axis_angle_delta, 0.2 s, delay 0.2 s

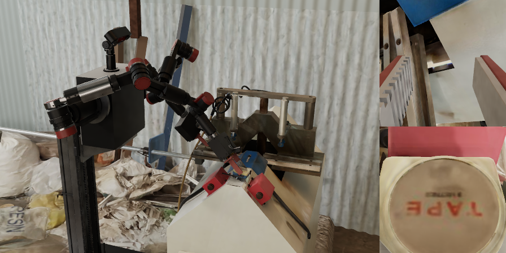R 603 -95 97, 70 -14 -70, 2 -98 21, 64. L 413 77 126, 56 32 -76, -15 -86 -48, 33. Camera 946 -1614 836, -32 88 -34, 94 34 0

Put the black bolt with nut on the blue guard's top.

right position: -0.5 -0.6 3.5; rotation: -0.72 0.16 0.68 6.9; gripper: 5.0
left position: 0.0 0.0 0.0; gripper: 3.4
